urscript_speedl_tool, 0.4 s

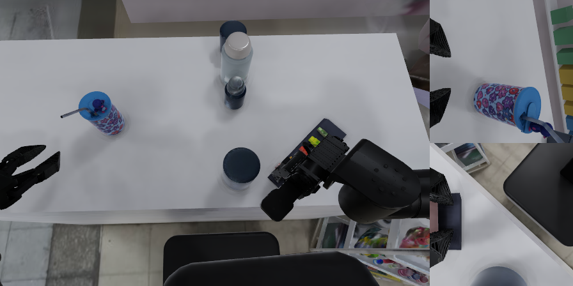R 187 700 117, 0 100 0, -70 0 72, 32. L -407 632 188, 32 60 73, 93 -3 -38, 41. Camera 716, 0 95 32, 100 0 0

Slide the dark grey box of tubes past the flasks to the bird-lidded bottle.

speedl(in_tool([-0.025, 0.043, 0.000, 0.00, 0.01, 0.16]), a=5) # right
rq_move(168) # right
speedl(in_tool([0.000, 0.048, 0.006, -0.13, -0.08, 0.11]), a=5) # left
rq_move(169) # left
